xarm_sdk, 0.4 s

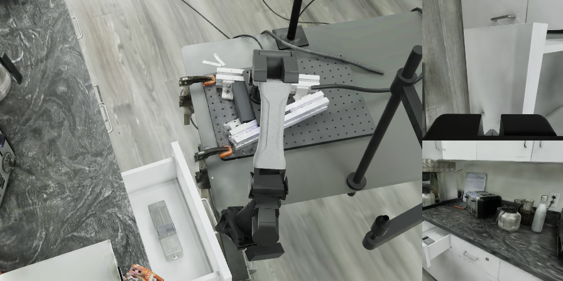R 200 365 130, 53 10 -84, 83 13 54, 0. Camera 321 874 1334, -11 -53 -84, -98 19 0
arm.set_servo_cartesian([199.8, 365.0, 129.9, 147.5, -0.5, 99.5])
arm.set_gripper_position(0)

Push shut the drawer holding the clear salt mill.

arm.set_servo_cartesian([205.3, 362.0, 120.1, 148.2, 0.5, 99.2])
